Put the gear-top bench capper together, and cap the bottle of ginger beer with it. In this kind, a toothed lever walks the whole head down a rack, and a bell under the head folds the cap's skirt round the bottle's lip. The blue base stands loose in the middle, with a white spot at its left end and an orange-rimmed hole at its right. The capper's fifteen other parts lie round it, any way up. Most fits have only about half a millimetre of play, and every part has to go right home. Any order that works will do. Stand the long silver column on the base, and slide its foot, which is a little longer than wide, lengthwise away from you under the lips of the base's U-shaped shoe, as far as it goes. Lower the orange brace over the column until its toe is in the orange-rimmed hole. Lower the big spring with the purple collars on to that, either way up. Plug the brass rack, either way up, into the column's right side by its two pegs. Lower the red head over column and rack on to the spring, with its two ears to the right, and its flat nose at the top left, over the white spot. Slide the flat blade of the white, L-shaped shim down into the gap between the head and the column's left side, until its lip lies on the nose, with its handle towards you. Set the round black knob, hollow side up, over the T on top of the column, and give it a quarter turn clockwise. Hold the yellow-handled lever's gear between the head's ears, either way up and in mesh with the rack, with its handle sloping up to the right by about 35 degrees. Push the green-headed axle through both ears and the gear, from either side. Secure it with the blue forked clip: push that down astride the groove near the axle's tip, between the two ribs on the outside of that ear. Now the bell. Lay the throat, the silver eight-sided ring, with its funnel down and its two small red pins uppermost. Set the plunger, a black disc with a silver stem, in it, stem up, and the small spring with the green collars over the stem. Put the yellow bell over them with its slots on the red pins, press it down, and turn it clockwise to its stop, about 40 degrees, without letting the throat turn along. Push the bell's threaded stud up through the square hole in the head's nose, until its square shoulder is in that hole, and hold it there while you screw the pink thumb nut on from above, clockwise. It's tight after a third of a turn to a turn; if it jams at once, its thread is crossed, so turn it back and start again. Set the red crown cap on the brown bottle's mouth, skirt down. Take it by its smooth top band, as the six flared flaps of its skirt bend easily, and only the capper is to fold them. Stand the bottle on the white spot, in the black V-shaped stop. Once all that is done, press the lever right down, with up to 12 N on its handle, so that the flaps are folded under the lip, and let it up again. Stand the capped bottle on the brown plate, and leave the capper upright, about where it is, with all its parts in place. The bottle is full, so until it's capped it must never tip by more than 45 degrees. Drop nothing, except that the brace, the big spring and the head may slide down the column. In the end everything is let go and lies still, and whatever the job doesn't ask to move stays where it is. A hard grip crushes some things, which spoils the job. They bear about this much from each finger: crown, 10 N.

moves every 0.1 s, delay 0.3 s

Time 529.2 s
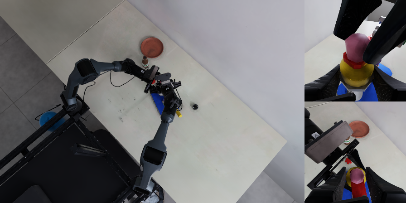C575 R514783359480570569596501527039 L517801356584538461458500409056

R503496489 L500502499
R503496489 L500502499
R503498490 L500502499
R502500492 L500503499
R502502493 L499505499
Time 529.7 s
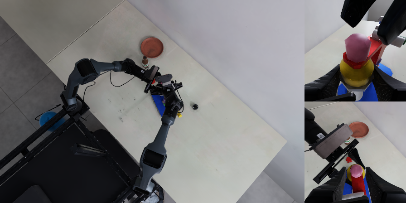C575 R515780356480569569596501526039 L517801356584538461458500409056

R501502494 L499504499
R501502495 L499504499
R501501496 L499504499
R501501497 L499504499
R501501498 L499504499
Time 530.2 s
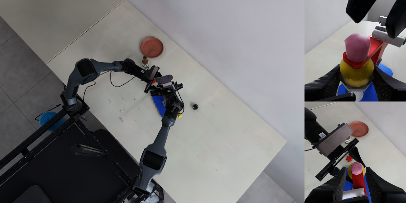C575 R515779354480570569596502526039 L518801356584537461458501409056

L499504499
L499504499
L499504499
L499503499
L499503499
L499503499
L499503499
L499502499
L499502499
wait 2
L500499499
L500497500
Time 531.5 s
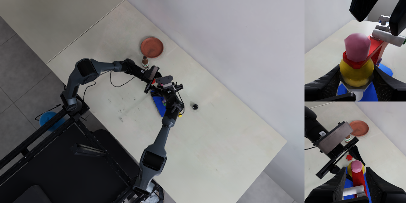C575 R515779353480570568596501526039 L518801356584537461458500409056

L500497500500501500514
L500497500500501500511
L500497500500501500508
L500497499
L501498498
L501498498
L492494502
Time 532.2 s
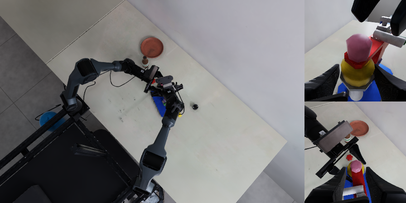C575 R515779353480570568596501526039 L517801357584537461459499409066

L483492506
L478491509
L477494508
L480497505
L487499502
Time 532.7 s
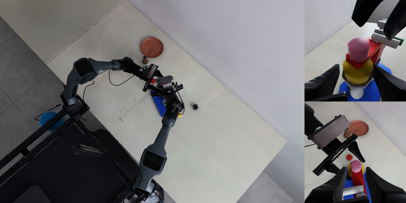C575 R515779353480570568596501526039 L515798358585536461458501409066

L489500501
L490501501
L489501501
L489500502
L489500501
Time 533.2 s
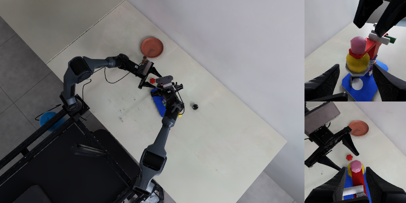C575 R515779353480570568596501526039 L509796361585536461458501409066

L489500501
L491502500
L494503499
L496503498
L497503498
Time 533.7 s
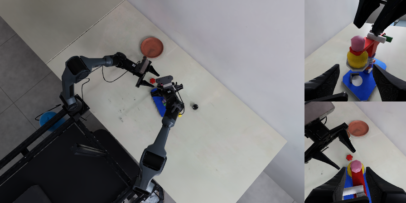C575 R515779353480570568596501526039 L506794362585536461458501409066

L497503498
L497503499
L498502499
hold
hold
hold
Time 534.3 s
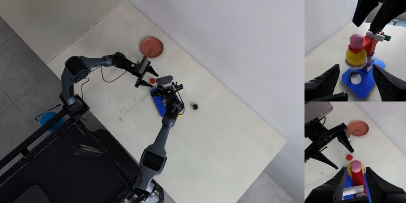C575 R515779353480570568596501526039 L505795362584537460458500409066

hold
R515497498499499499500
R529493496497498499500
R536491496497498498500
R540497494497498498507
R540504492496497499507
R537507492496496499500
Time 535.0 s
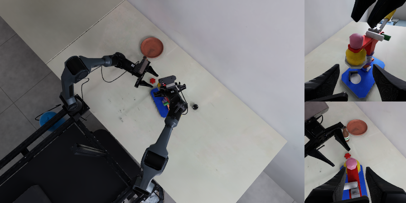C575 R521778352480571567596501528039 L505795362584537460458500409066

R536512490497496500500
R535517489498496500500
R532518489499497501500
R530521490501497501508
R528523490501497502508
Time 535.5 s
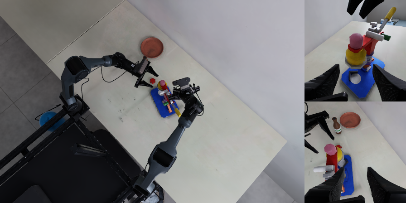C575 R537779347479575563595501531045 L505795362584537460458500409066

R525523491502497502500
R523529489501497503505
R521533488501497503505
R519533489501498503500
R519535489502498503500
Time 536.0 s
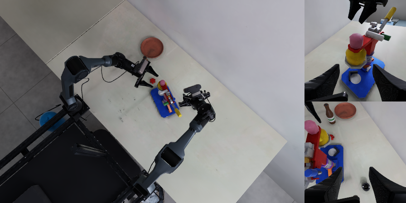C575 R551788341477575562594500534054 L505795362584537460458500409066

R519536489502498502500
R519534490503499502500
R519536490503500502500
R517536491503500502500
R516534492503500501500
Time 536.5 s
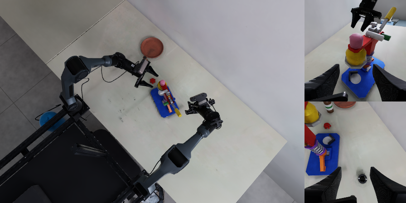C575 R559801335473574561592502538057 L505795362584537460458500409066

R511524495
R508521496
R506519497502501502500
R506519498502501502500
R506518498502501502500
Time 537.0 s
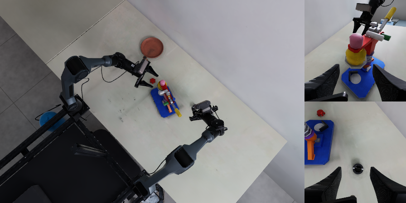C575 R565813330472573563592501539057 L505795362584537460458500409066

R505516498
R504513499
R504512499
R504512500
R504512499
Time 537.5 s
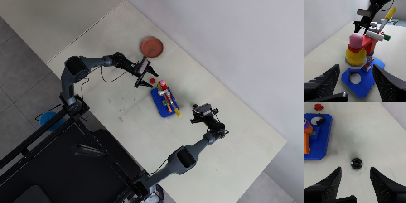C575 R567818328472572564592501540057 L505795362584537460458500409066

R503511500502501502500
R502508501
R501506502
R500505502
R500504502
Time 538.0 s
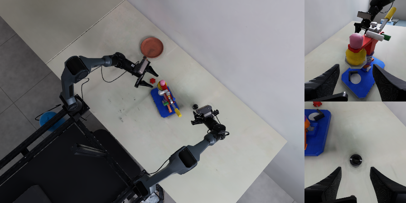C575 R569822327471571564592500540057 L505795362584537460458500409066

R500504502
R500504502
R500504501
R500502501
hold
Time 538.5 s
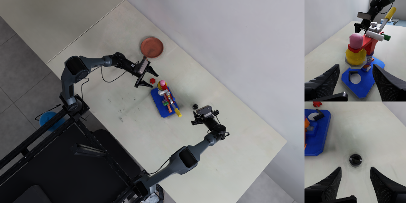C575 R569822327471570565592501540057 L505795362584537460458500409066

hold
hold
R497506507500500500490
R494511512500501500490
R493514515500501500495
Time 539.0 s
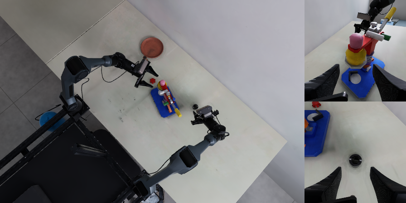C575 R569823327471570565592501539057 L505795362584537460458500409066

R492512515
R492509512
R494506510
R496505509
R496504508
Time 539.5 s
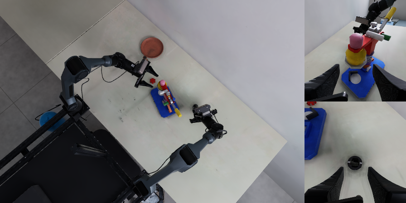C575 R568828331472570566593502537048 L505795362584537460458500409066

R497503509
R497502510
R498502510
R499499508
R500497506
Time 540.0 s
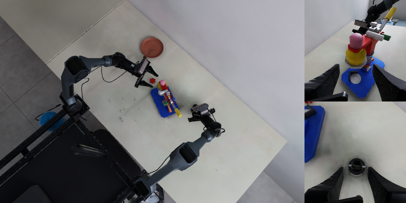C575 R566831333472570565593503537048 L505795362584537460458500409066

R500496505
R500496505
R500496505
R500496505
R500497504
R500498502
hold
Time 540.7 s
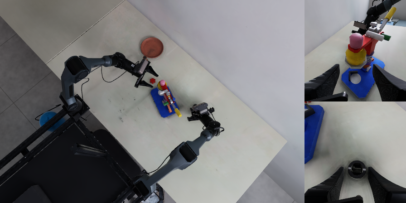C575 R566832334472570565593503537048 L505795362584537460458500409066

hold
R500499500500500499460
R500500500500500499460
R500500500500500500469
R500499500499500500470
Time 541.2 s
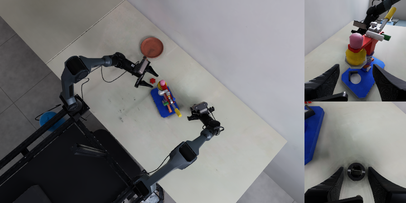C575 R566831335472570566593502538040 L505795362584537460458500409066

R500499500499500500470
R500500500500500500470
R499495499
R499491498
R499478498
R499467497
R498473497
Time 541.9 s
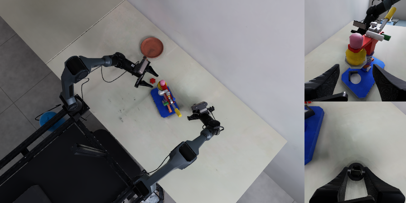C575 R566831335472570566593501538031 L505795362584537460458500409066

R498483498
R498493498
R498497498
R498497498
R498497498
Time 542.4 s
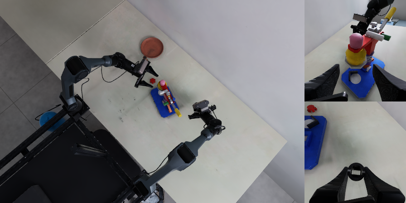C575 R566823335473570566593500537031 L505795362584537460458500409066

R499497499
R499497499
hold
hold
hold
hold
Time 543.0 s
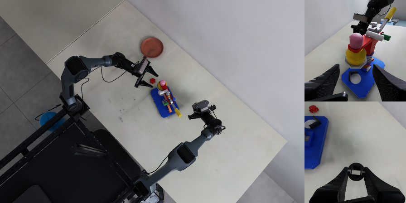C575 R565823335472570566592501538031 L505795362584537460458500409066

hold
R495481507501499498490
R490461514503498496490
R484445519505497495490
R481439521506497494490
R477441520506497495490
R476444518505497495490
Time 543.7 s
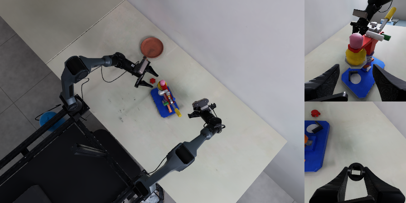C575 R564815337473570566592498539031 L505795362584537460458500409066

R472447516504497496490
R468448515504497497490
R461453511502497499490
R456457508501497501490
R455469502498497503490
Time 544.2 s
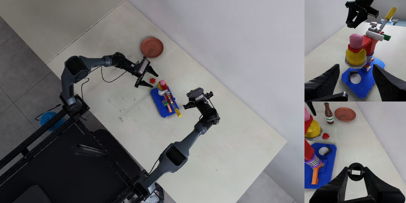C575 R554791345475566570589488543031 L505795362584537460458500409066

R457480497497498504490
R461488494495499505490
R465499491494499505490
R471505489493499505490
R477507489494500504490
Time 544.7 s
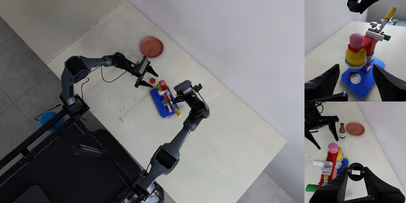C575 R535775347470566569587490548031 L505795362584537460458500409066

R481507491494500504490
R485506493495500503490
R488506494496500503490
R489506495497500502490
R494508498
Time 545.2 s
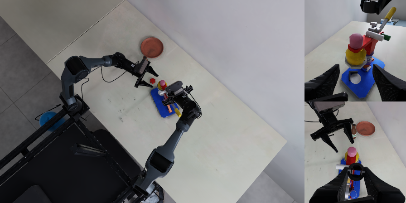C575 R524774344465569563587498550031 L505795362584537460458500409066

R497510500
R500512500
R500513501
R501510502
R502506503
